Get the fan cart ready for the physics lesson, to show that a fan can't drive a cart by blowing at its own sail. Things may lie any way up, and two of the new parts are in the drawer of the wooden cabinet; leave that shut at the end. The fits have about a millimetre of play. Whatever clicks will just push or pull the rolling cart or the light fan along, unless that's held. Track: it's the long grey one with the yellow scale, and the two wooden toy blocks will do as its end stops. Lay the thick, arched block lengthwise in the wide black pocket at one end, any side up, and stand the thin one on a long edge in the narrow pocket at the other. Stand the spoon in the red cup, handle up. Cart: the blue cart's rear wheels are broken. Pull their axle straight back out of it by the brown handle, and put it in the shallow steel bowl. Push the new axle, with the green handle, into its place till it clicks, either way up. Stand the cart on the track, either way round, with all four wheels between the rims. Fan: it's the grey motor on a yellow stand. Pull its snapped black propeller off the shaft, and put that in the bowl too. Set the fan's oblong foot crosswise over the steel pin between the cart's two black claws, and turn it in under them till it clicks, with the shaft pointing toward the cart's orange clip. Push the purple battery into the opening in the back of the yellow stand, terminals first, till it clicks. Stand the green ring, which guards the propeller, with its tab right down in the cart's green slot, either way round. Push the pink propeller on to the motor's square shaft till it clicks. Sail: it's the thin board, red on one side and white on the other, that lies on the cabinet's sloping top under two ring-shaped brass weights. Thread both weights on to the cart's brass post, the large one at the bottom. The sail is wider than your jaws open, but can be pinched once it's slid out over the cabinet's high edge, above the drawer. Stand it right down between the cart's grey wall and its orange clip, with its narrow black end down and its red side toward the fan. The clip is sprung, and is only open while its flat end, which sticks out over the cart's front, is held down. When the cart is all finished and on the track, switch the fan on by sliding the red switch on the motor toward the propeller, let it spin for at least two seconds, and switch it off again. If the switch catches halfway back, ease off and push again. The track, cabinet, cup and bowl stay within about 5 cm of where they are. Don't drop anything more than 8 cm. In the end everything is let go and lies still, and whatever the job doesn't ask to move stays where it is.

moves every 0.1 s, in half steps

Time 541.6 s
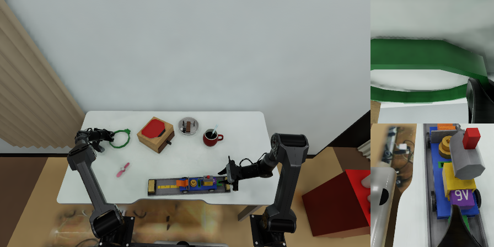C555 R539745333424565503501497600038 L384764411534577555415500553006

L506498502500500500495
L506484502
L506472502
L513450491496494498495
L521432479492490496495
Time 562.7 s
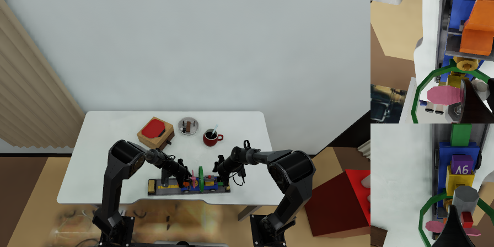C555 R533733331466594499507501400043 L503743332556582491494515599019

R494496500 L515490489496502494490
R494496500 L513492489496504494490
R496498500 L513492487496504494490
L513492487496502494490
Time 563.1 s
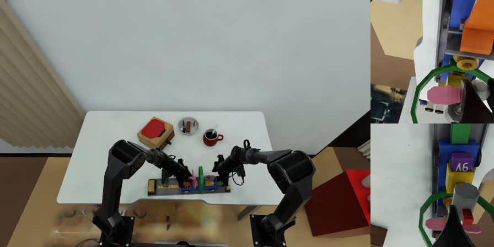C555 R532732331465594498507500400043 L504743332556582491494516599019

L511492487496502494490
L511492487496504494490
L511492487496504496490
L511492487496504496490
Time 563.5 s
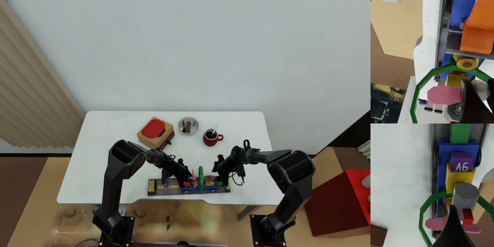C555 R532733331465594498507500400043 L504743332556582491493516598019

L511492487496504496490
L511492487498504494490
L511492487498506494490
L511492487498506494490
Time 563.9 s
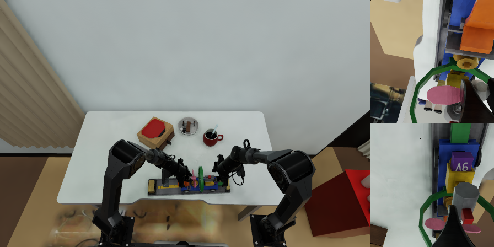C555 R532732331465594498507500400043 L504743332556582491493516598019

L511492487498504496490
L511492487496504496490
L511492487496504496490
L509492487498504496490
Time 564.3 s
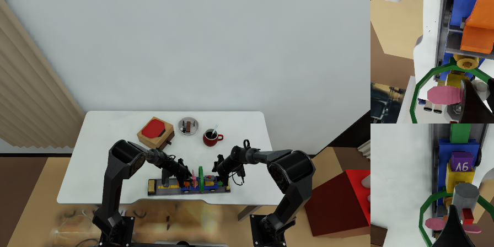C555 R532732331465594498506500400043 L504743332556582491492517598019

L509492487498506494490
L509492487498506494490
L509492487498506496490
L509492487498504496490
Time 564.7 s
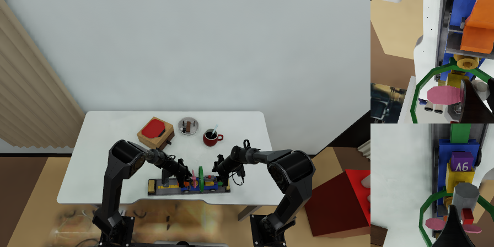C555 R532732331465594498506500400043 L504743332556582490493516598019

L509492487498504496490
L509492487498504496490
R496512502 L509492487498504496490
R492522502 L509492487498504496490
R488530503 L509492487498504496490
R488530507 L509492487498504496490
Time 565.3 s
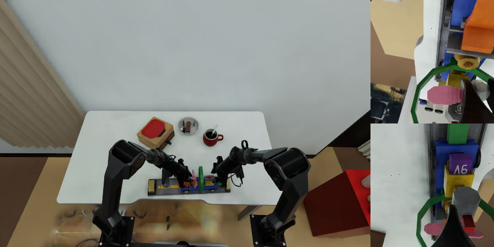C555 R531735330465594496505498400043 L504743331556582490493516598019

R488528507 L509494489498504496490
R492518506 L508494492
R492514504 L504496496
R494514506 L502496498
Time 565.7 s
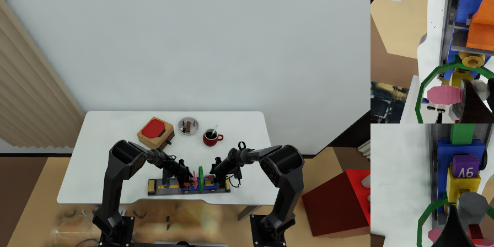C555 R530739330465594497505498400043 L505743330557581489495517598019

R494518506 L502496498
R496512506 L502496498
R496508504 L502496498
R496508504 L502496498
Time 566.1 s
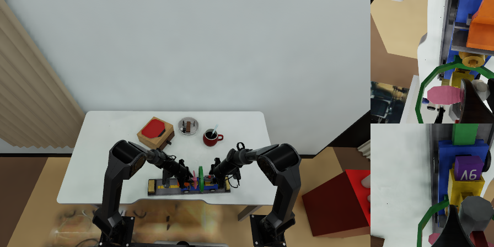C555 R529741331465593497505498400043 L505743330557581489495517598019

R498506504 L502496498
R498504504 L502496498
R498504504504498500460 L502496498
R500504504504498498460
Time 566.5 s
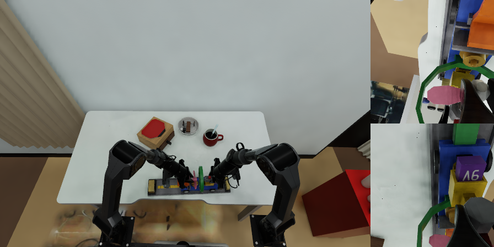C555 R528742331464593497505499400029 L505743330557581489495517598019

R500502504504498498471
R500500504504498498473
R502500504504498498473
R502500504504498498473
R502502504
R502500504
R502500504
R502500504
R502500504
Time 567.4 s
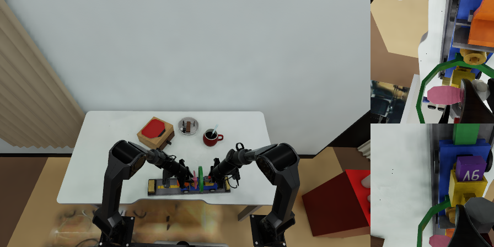C555 R528742331465593497505499400028 L505742330558581489495517598019

R502500504
R502500504
hold
hold
L504498498502502498490
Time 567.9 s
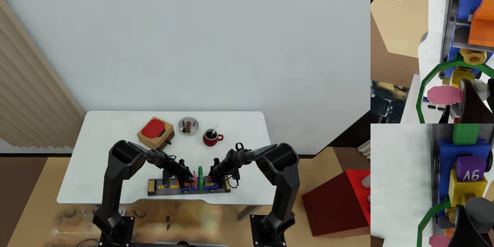C555 R528742331465594497505499400028 L505742330558581489495517598019

L510496497506502498490
L508496498506502498490
L504498500
L500502502
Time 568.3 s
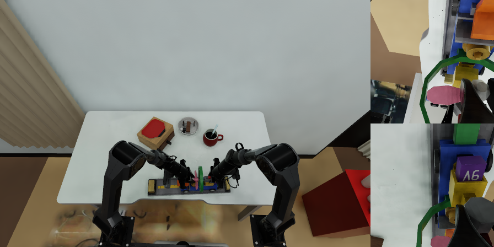C555 R528742331465594497505499400028 L507741330559580489498515599019

L498504502
L498504502
L498504502
L498504502
L498504502
L496504502
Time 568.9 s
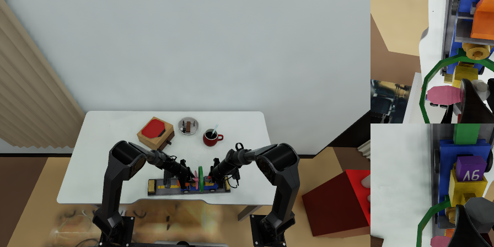C555 R528742331465594497505499400028 L507741330559580490497515599018

L496504502
L498502502
hold
L498502502
hold
L498502502
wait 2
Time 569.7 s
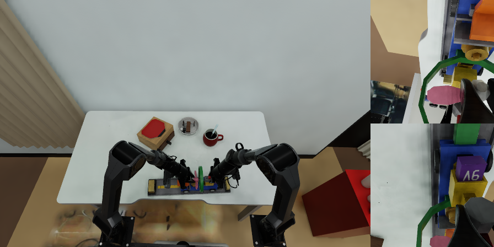C555 R528742331465594497505499400028 L506742330559580490497514599018

hold
L502500500
L504500500
L506502500
L508500500
L510500501
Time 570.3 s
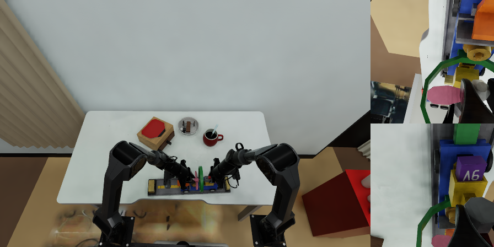C555 R528742331465594497506499400028 L507742329558581490498514599018

L510500503
L514500505
R498500500 L516498507
L520498507
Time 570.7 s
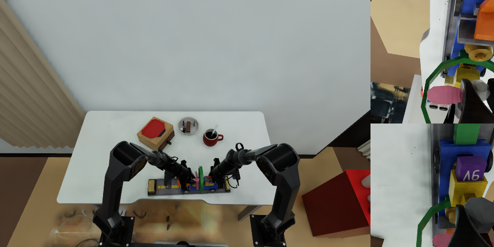C555 R528742331465594498506499400028 L508742329558581490496514599018

L524496507
L522496505
L514498501
L508500500
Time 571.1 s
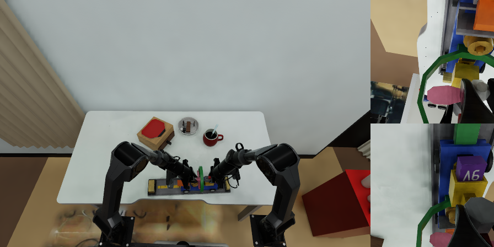C555 R528742331465594498506500400028 L510741330558581491496514599018

L506500500
L506500500
L506500500
L506500500
L506500500
L506500500
L506500500
L504500500
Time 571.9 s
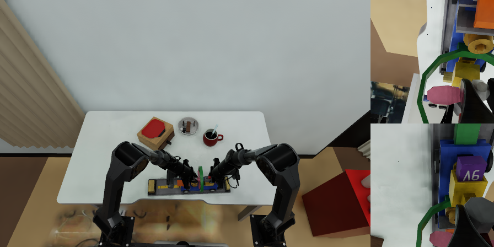C555 R528742331465594498506500400028 L510741330558581491496514599018

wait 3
R498498500500500502490 L506498500500500498490
R496498500 L512496499
R494498498 L516496499
R494496498 L522494499500500496490
R490496499498500504490 L524492499
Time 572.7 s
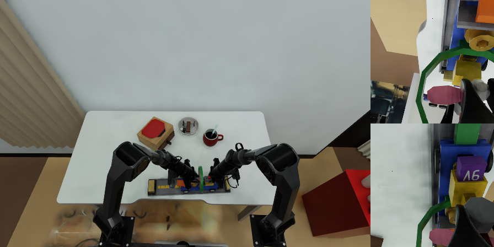C555 R528742331465594498506500400028 L512742330559580491497514599018

R488494497 L524488499502500494490
R486492497 L526484498500500492490
R482490497498498506490 L530482498502502492490
R480490497498498506490 L534480496501502490490
R478488497498498506490 L538476496501502490490
R478488497500498506490 L538476496501502490490
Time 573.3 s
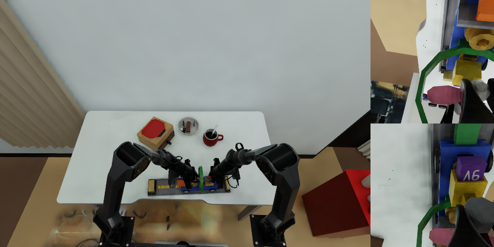C555 R528742331465594497506499400028 L512742330559580491496514599018

R478488497500498506490 L538476496499502490490
R482492499 L528482496500502492490
R486494499500498504490 L520488497502502494490
R492496500 L512492497502502496490
R496498500500500502490 L506496498502502498490
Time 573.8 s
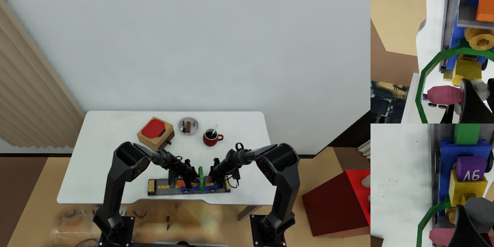C555 R528742331465594497506500400028 L512742330559581491496514599018

R496498498 L506496498
R498498498 L500500498
R500500500500500500490 L496502498500500500490
R504500500 L490504499500498502490
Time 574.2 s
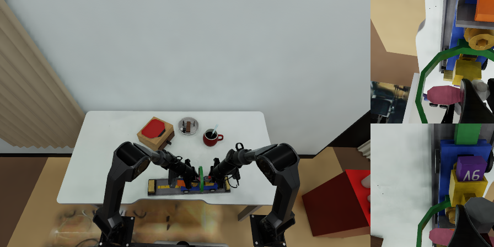C555 R528742331465594497506500400028 L512742330559580491497513599018

L490506499
R500500498 L496504498
R496498498 L502500498498498500490
R496498498
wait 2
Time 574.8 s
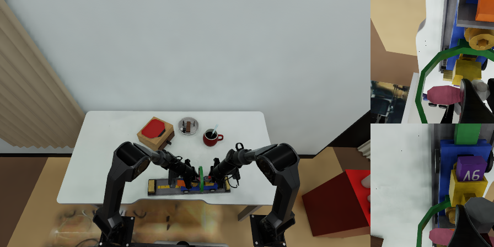C555 R528742331465594497506499400028 L512742330559580491496514599019

hold
R496498496498500502514 L500500494500502500514
R494498492498500502514 L501498490498502498513
R494498492498500502513 L501498490498502498511
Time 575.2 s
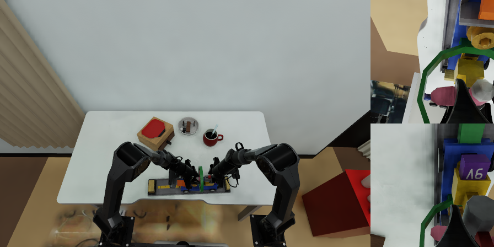C555 R528742332465594499506501400040 L513741330559580490497514599030

R497502486 L498500494
R501492486 L490492497
R507482488 L484484499
R515462487 L466468506502504502500
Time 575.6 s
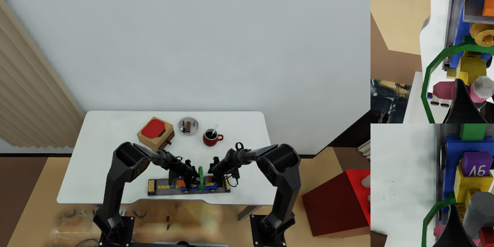C555 R528740332465594500506502400042 L512740329559580489498515599031

R521448485494498500500 L451454513504506504500
R521454483492498500500 L432456538512522507500
R519466483492498500500 L421466557519538511500
R513482483492500500500 L413474581529556516469
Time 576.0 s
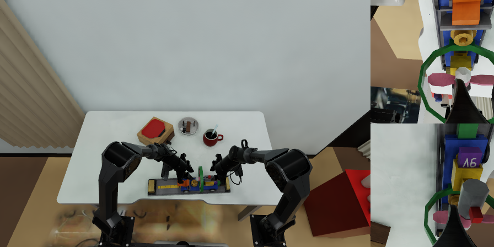C555 R530733332464593500506502400042 L503734335555582486513508599024

R507492484494500500500 L408476600535568518469
R505498484494500500500 L402480606537572520484
R505498484494498500500 L398488604537576522500
R505500484494498500500 L398492602537578522500
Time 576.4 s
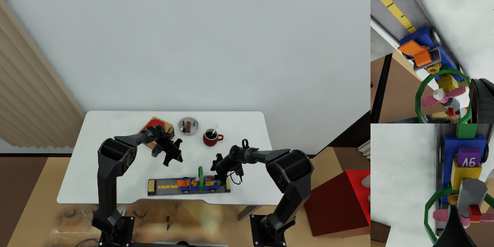C555 R530732332464593500506502400042 L491730350543589484546494589000

R505500484494498500500 L398492604537578522500
R505500484494500500500 L398494606537578522500
R505500484494500500500 L398496608539578520500
R505500484494500500500 L398502608539578520500
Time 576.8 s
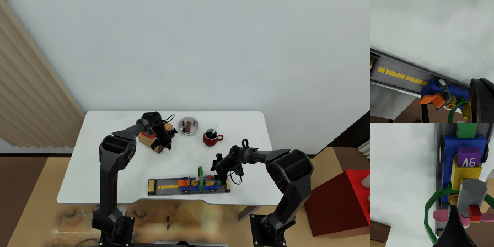C555 R530732332464593500506502400042 L477729367526596488580485557000

R505498484494500500500 L398504610539580520500
R505500484494500500500 L398508610539580522500
R505500484494500500500 L398512610539580522500
R505500484494498500500 L401514612539578522500
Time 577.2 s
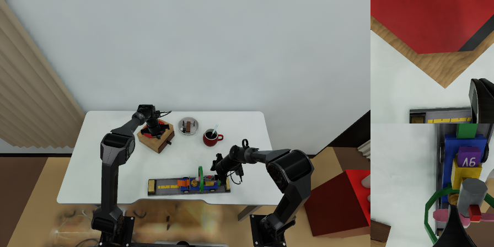C555 R530732332464593500506502400042 L460731386513599501599487508000

R505500484494500500500 L401514616541578520500
R505500484492500500500 L403512618541576520500
R505500484492500500500 L405512616543576517500
R505500484494500500500 L416508603537566516500
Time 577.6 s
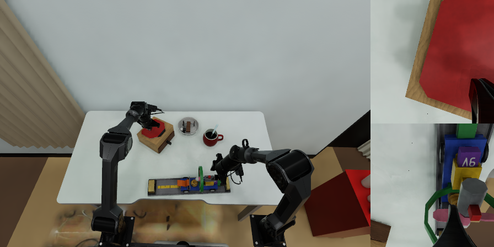C555 R530732332464593500506502400042 L448735401508599514595497469000

R505500484494498500500 L427504589533556514500
R505500484494498500500 L446500565525538511500
R505500484494500498500 L461496548520526507500
R505500484494500498500 L478494533514514503500
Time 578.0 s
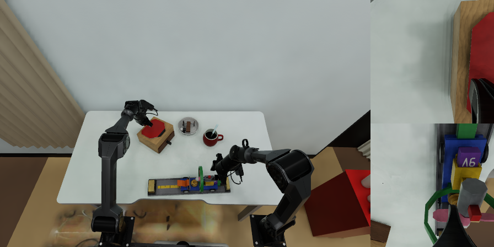C555 R530732332464593500506502400042 L439737411507597524583507445000

R505500484494500500500 L485492523510506501500
R505500486494498500500 L489490519508502500500
R503500484494498500500 L491490515508500500500
R503500484494498500500 L489490515508498498500
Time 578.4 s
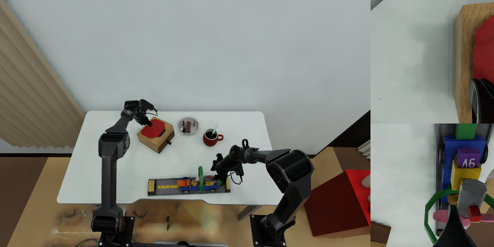C555 R530732332465593500505502400042 L439737412507597525581509442000

R503500484494498500500 L489490513508498498500
R503500484494498500500 L489490513506498498500
R503500484494498500500 L489492513506498500500
R503500484494498500500 L489492511506498500500
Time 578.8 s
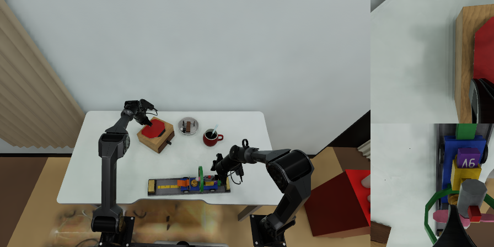C555 R530732332465593500505502400042 L439737413508596526581509443000

R503500484494498500500 L489492511506498500500
R503500486 L489492511506498500500
R503500490 L489492511506498500500
R504500492 L489492511506500500500
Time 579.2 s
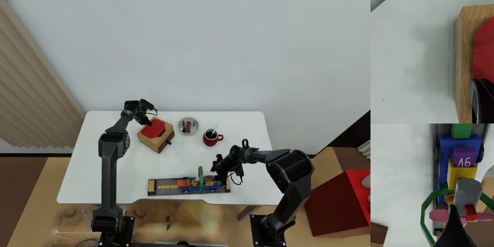C555 R530732331464593498506500400042 L439737413508596526581509443000

R504500494 L489492511506500500500
R504500494 L489492511506498500500
R504502494 L489492511506498500500
R504502494 L489492511506498500500
R504502494 L489492511506498500500
R504502494 L489492511506498500500
R504502494 L489492511506498500500
R504502494 L489492511506498500500
R504502494 L489492511506498500500
R504500496 L490492509
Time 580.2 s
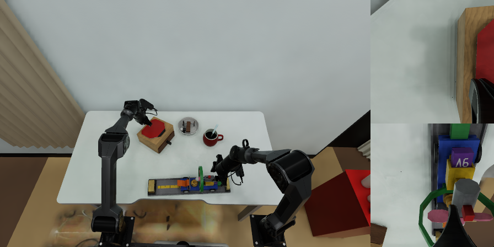C555 R531732331464593497506499400042 L438737413507596527582510443000

L492494506
L496494504
L498494502
L500494502
L501508510
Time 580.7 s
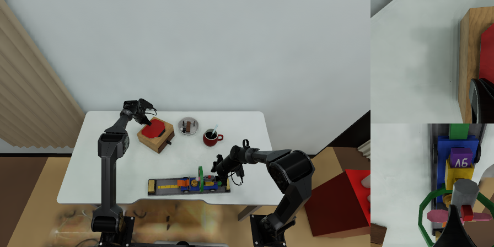C555 R531732330464593497506499400042 L438737414507596527582510444000

L501520518
L503528520502500498500
L503532516
L504528508
